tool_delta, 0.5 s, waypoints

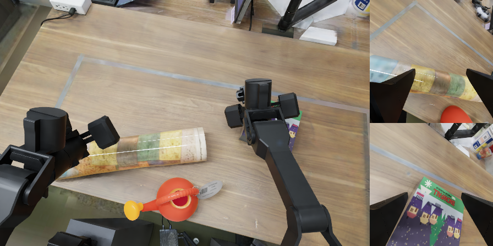R 221 653 308, 34 70 62, 89 -45 1, 86. L -233 559 187, 9 78 61, 90 -33 29, 86. Camera 765, -1 93 36, 100 1 0

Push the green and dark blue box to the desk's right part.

R500500500 L521301487513498491500
